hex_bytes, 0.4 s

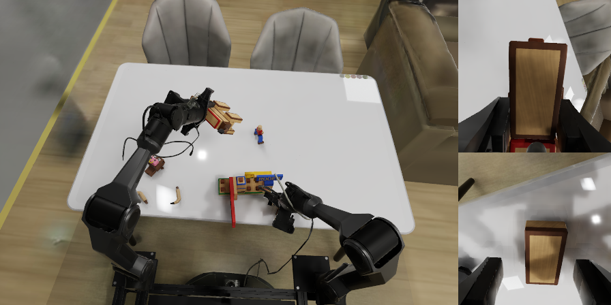R 198 931 330, 11 97 22, -92 2 40, 57. L -69 680 552, 36 68 64, 53 -71 46, 31. Camera 960, 0 86 51, 100 0 0

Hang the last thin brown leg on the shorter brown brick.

8037FD889800800800694800800800800800800FFF
